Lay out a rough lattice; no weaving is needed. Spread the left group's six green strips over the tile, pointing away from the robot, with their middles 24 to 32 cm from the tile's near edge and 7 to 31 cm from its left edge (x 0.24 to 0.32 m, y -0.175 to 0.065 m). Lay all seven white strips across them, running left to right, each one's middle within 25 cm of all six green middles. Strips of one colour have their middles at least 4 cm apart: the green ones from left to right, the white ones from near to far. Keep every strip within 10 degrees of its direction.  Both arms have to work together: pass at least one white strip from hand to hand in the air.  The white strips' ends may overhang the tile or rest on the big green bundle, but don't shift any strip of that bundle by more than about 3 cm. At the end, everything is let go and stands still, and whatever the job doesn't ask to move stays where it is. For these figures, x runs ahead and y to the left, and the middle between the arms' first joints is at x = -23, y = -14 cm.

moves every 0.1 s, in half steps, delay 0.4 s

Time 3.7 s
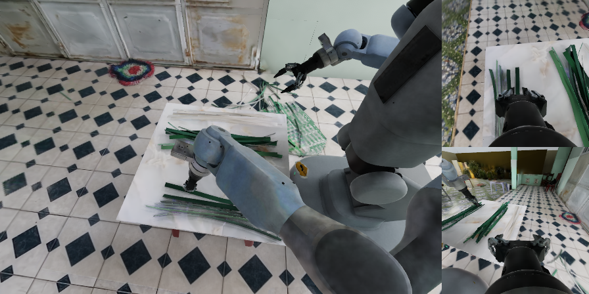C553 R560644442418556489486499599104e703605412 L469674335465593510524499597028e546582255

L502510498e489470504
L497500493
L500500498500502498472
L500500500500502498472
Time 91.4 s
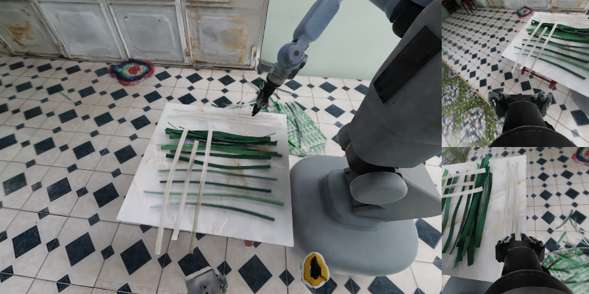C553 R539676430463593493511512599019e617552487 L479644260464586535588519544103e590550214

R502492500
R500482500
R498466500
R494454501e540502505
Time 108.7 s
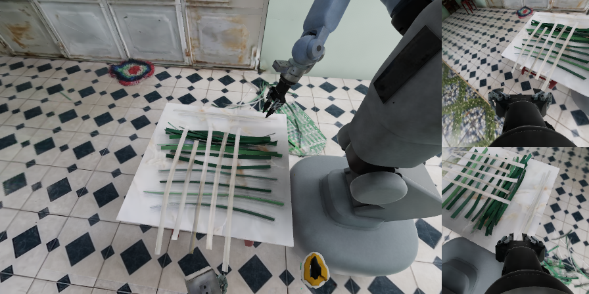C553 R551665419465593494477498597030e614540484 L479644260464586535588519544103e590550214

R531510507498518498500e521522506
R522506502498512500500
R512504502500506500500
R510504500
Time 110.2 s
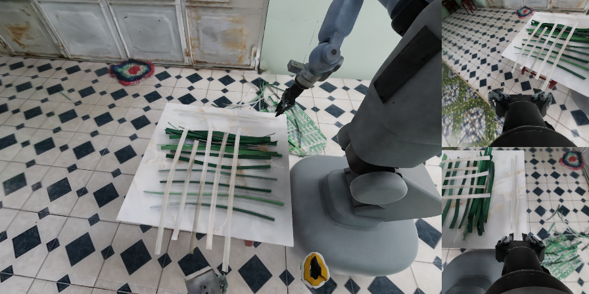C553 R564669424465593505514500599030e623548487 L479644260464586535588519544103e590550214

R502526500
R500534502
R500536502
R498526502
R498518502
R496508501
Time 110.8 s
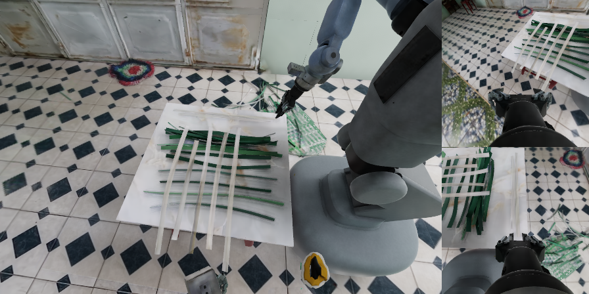C553 R565672424465593505514500599030e619548487 L479644260464586535588519544103e590550214

R496502501
R500500500
R500500500
hold
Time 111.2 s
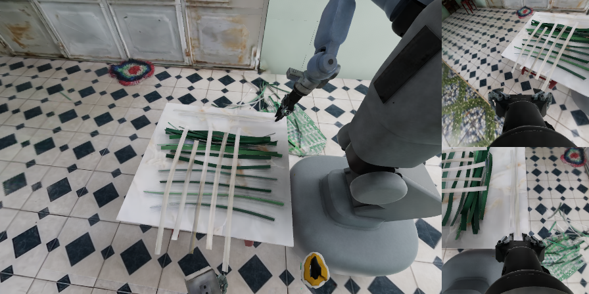C553 R565677424465594505514500599030e614549486 L479644260464586535588519544103e590550214

hold
hold
R496492501
R494484501
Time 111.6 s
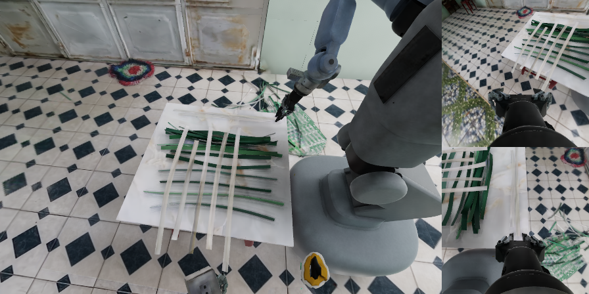C553 R566677424465594505514500599030e614549486 L479644260464586535588519544103e590550214

R494482501
R494486501
R496502501
R498516500
R500518500
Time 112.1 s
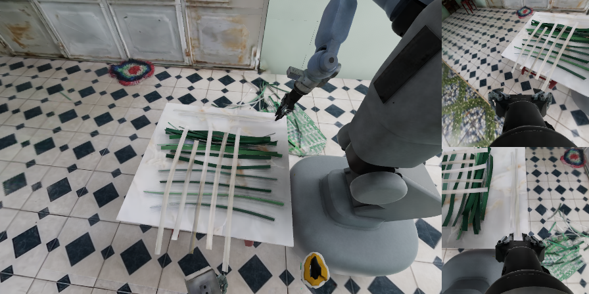C553 R565675424465593505514500599030e615549486 L479644260464586535588519544103e590550214

R498512502
R496506501
R496502499
R498502500500500500470
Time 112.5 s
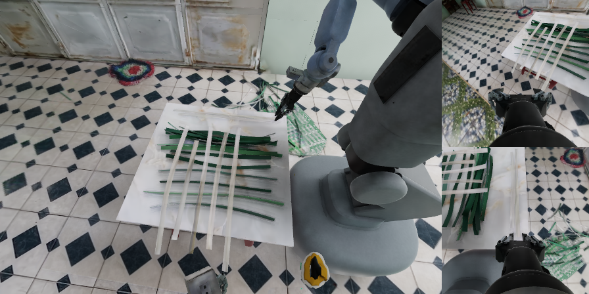C553 R565676424465594505514500599030e615549486 L479644260464586535588519544103e590550214

R498502500500500500470
R498500502500500500480
R498500502500500500485e508504501
R498500502500500500485
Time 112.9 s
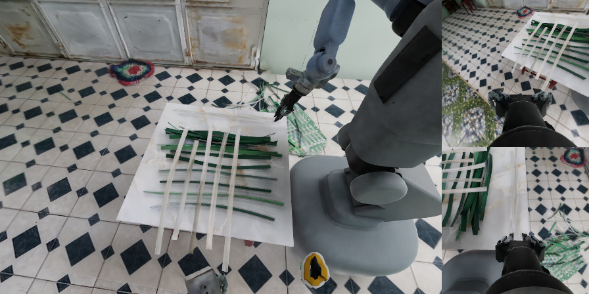C553 R564677424465593505514500599025e613549486 L479644260464586535588519544103e590550214

R500500500500500500485
R500492500
R500482502
R500466498
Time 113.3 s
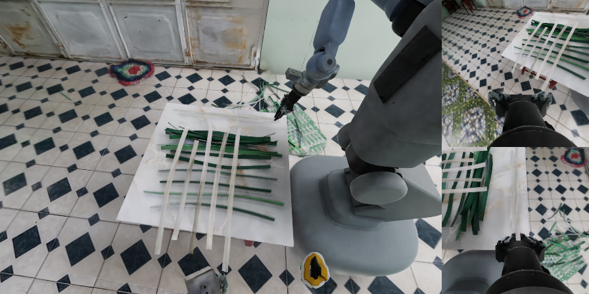C553 R564677424465594505514500599016e614549486 L479644260464586535588519544103e590550214

R500456498
R499464496
R499476496
R501488496
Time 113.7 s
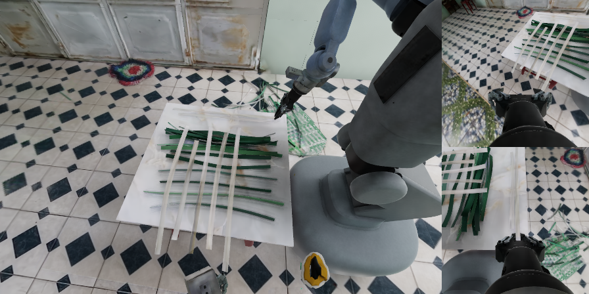C553 R564675425465594505514499599016e617549486 L479644260464586535588519544103e590550214

R500494498
Re510506502
hold
hold
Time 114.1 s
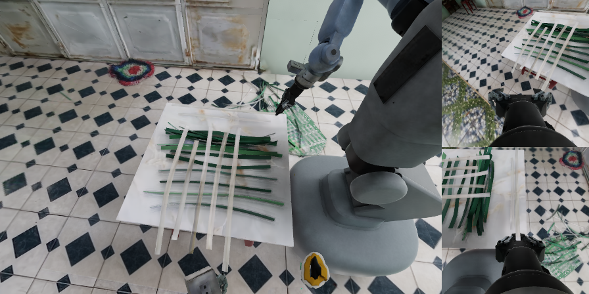C553 R564669424465593505514500599016e624548487 L479644260464586535588519544103e590550214

hold
hold
hold
hold
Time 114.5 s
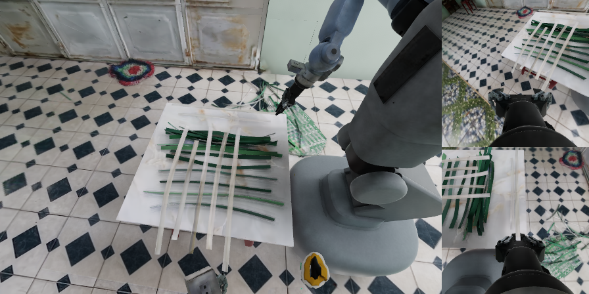C553 R564669424465594505514500599016e625549487 L479644260464586535588519544103e590550214

hold
R494492501
R487482502
R471464501
R462452499500496502490
R457460490500484502490
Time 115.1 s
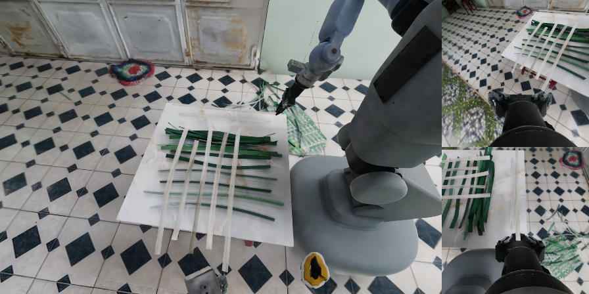C553 R564669424465594505514500599016e625549487 L479644260464586535588519544103e590550214

R460474483500474500490
R463488477502464500490
R464494473502456500490e472490497
R469498470502454498490e467488494
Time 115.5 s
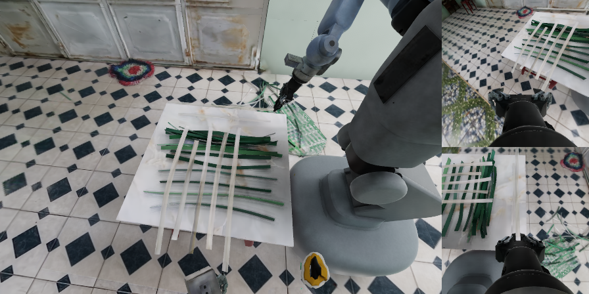C553 R560662424466594504510500599016e627548487 L479644260464586535588519544103e590550214

R466500472502454498490
R469502470502454498490
R468502472502454498490
R468500472502454498490
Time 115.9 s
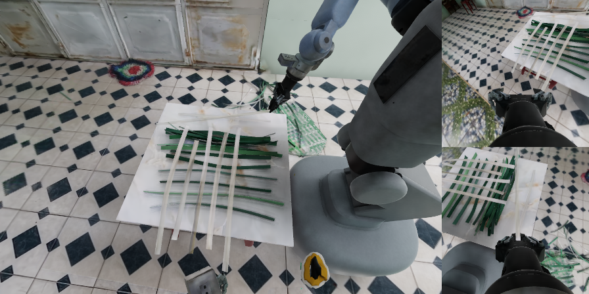C553 R553660418466594495482499598016e623545487 L479644260464586535588519544103e590550214

R466498474502456498490e424446469
R464498471502454498490e418438459
R466500476504454499490
R468502476504454499490
